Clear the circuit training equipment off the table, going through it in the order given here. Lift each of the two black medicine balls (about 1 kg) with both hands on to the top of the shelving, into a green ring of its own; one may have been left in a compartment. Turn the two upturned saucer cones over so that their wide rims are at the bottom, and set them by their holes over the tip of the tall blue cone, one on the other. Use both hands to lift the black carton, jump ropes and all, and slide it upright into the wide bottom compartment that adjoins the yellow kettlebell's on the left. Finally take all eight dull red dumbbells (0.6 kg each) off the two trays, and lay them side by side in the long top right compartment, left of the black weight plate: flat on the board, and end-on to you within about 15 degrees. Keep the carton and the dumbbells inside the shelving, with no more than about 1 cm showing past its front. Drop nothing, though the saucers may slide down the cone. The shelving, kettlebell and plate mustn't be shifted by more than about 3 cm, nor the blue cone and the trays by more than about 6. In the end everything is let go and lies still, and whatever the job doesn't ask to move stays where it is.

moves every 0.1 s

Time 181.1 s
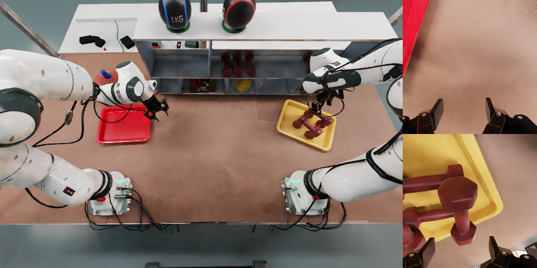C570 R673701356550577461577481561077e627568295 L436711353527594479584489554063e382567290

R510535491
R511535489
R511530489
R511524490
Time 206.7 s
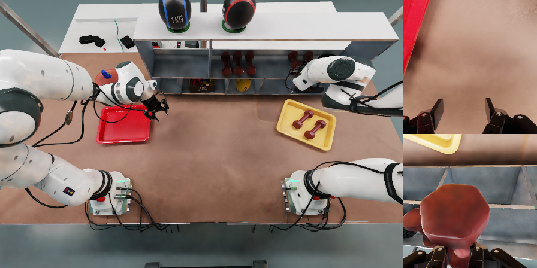C570 R622665398516574565401514509027e633560262 L436711353527594479584489554063e382567290

R487524582501491499490
R488531586500494500490
R488533585500495501490
R488530575501496501490
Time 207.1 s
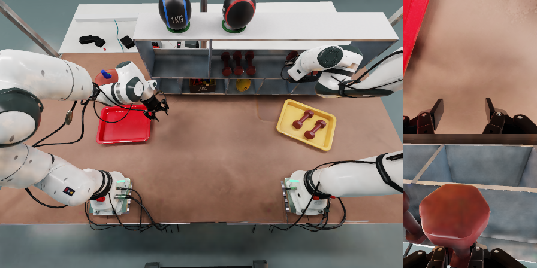C570 R622671417516575565402517505027e630563282 L436711353527594479584489554063e382567290

R488525565501496502490
R488521550502496503490
R489519537502497503490
R490517525502497503490
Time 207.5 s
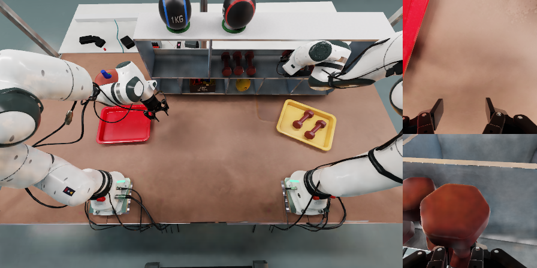C570 R622676429516575565402517504027e628568295 L436711353527594479584489554063e382567290

R490516518501497503490
R491514513501498503490
R492512511501498502490
R492511510501498502514
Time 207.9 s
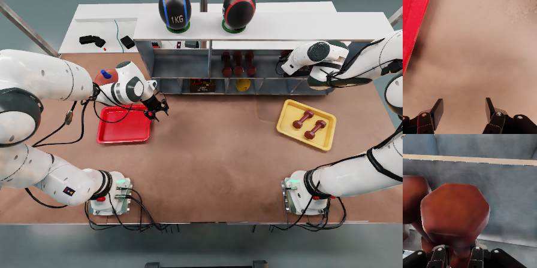C570 R621678431515575565401517504027e628569297 L436711353527594479584489554063e382567290

R492510510501498502513
R492510510501498502513
R492511509501498502508
R492515506
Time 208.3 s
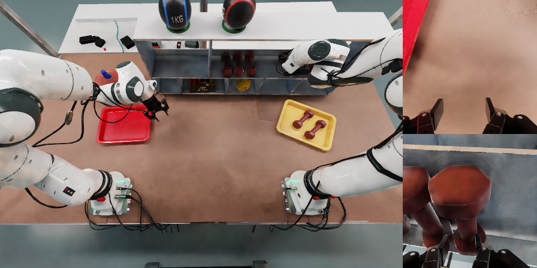C570 R622676432515573566401517503040e628569298 L436711353527594479584489554063e382567290

R492518503
R493516503
R494511503
R497504502
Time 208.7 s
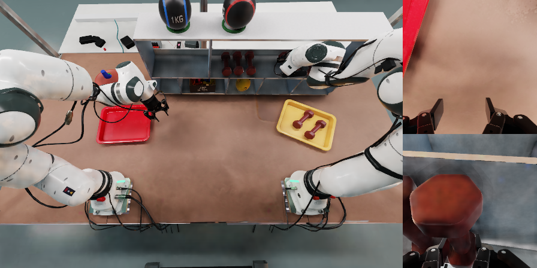C570 R620681433513574566401515502040e628571301 L436711353527594479584489554063e382567290

hold
R501496499
R502496498
R501497497
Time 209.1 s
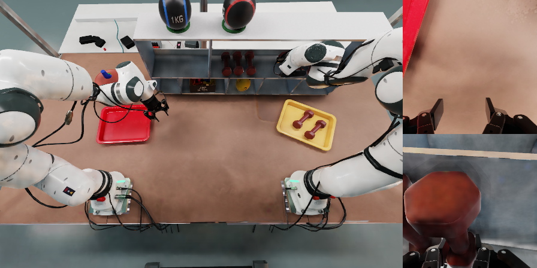C570 R620681434512574566401515502040e627572301 L436711353527594479584489554063e382567290

R501497497
R500497497
R500497497
R500497497
R500497497
R500498496
R500499496
R501500496
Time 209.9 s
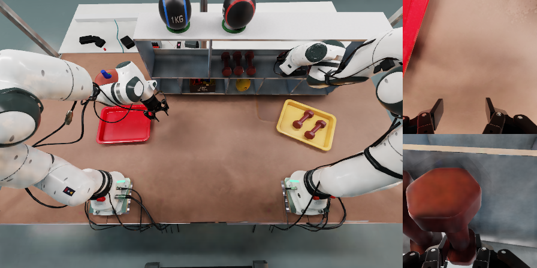C570 R620680434512574566401515502040e627571301 L436711353527594479584489554063e382567290

R501501496
R501502496
R501501497
hold
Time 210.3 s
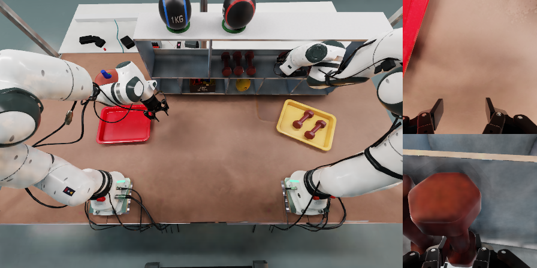C570 R620681433512574566401515502040e627571301 L436711353527594479584489554063e382567290

hold
hold
hold
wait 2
R500496497500500500517
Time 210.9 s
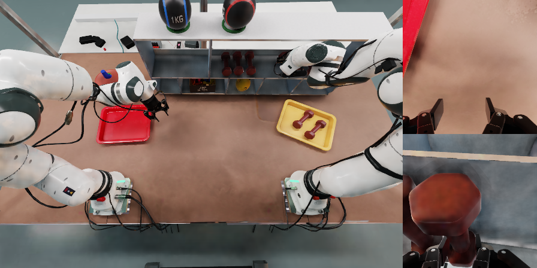C570 R620680433512574566401515502040e628571300 L436711353527594479584489554063e382567290

R499492494500500500517
R498482484500500500516
R496473476
R497467461
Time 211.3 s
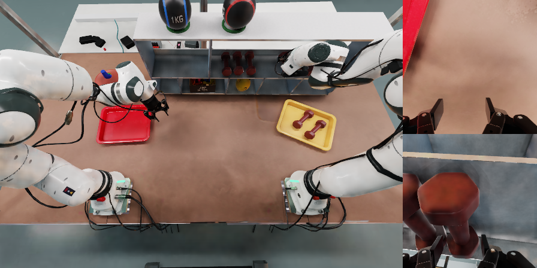C570 R619676430512574567401514502057e628568295 L436711353527594479584489554063e382567290

R498464449
R501465435
R503467425
R504467418501506500520
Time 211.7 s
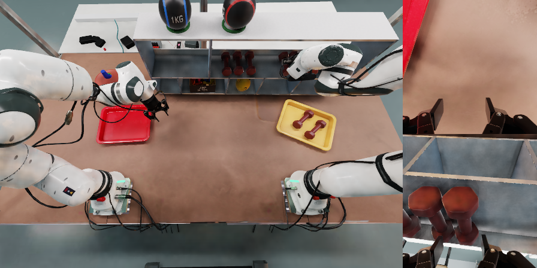C570 R618666414512573567401514502057e631562277 L436711353527594479584489554063e382567290

R504466414503511500520
R515464418506521502520
R526463423509529504508
R546480441508534504500
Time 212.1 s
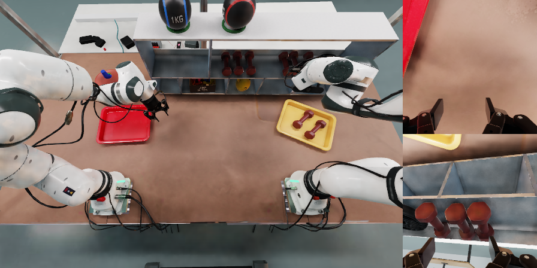C570 R622658394523570567403514519076e634560253 L436711353527594479584489554063e382567290

R560498456505536503500
R561529473500534502500
R557553485496531501500
R542572487493527500500
